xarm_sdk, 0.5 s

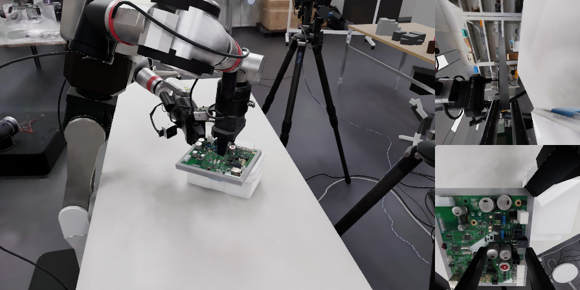R 286 -227 243, -8 8 -99, 56 83 2, 61. L 223 -135 219, 20 -97 -10, 0 10 -99, 16. Camera 124 -1061 749, 14 85 -51, 99 -16 0
right.set_servo_cartesian([286.2, -227.1, 242.8, 178.8, -6.3, 146.3])
right.set_gripper_position(591)
left.set_servo_cartesian([222.9, -134.8, 218.6, -95.8, 1.3, -168.5])
left.set_gripper_position(155)

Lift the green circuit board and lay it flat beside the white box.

right.set_servo_cartesian([284.7, -225.6, 242.8, 178.8, -6.6, 146.3])
right.set_gripper_position(386)
left.set_servo_cartesian([223.7, -134.8, 218.8, -95.7, 1.3, -168.5])
left.set_gripper_position(301)
